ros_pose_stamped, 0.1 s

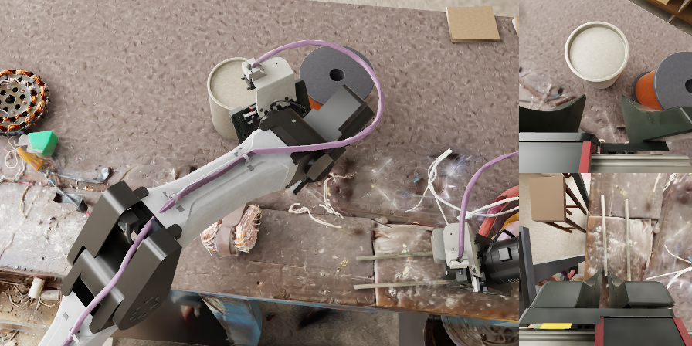R 209 -282 18, -1 67 -74, 100 0 -1, 12. L 444 -1 74, 75 39 -53, 47 -88 2, 70. Camera -4 5 845, 43 0 -90, 0 -100 0
right_pose: {position: {x: 0.2092, y: -0.2824, z: 0.0176}, orientation: {x: -0.660, y: -0.659, z: -0.252, w: 0.258}}
right_gripper: {position: 0.0116}
left_pose: {position: {x: 0.4442, y: -0.0009, z: 0.0739}, orientation: {x: -0.848, y: -0.216, z: -0.472, w: 0.107}}
left_gripper: {position: 0.0703}

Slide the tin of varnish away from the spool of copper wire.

right_pose: {position: {x: 0.2072, y: -0.2825, z: 0.0166}, orientation: {x: -0.661, y: -0.659, z: -0.248, w: 0.261}}
right_gripper: {position: 0.0000}
left_pose: {position: {x: 0.4511, y: 0.0132, z: 0.0498}, orientation: {x: -0.853, y: -0.205, z: -0.465, w: 0.119}}
left_gripper: {position: 0.0702}
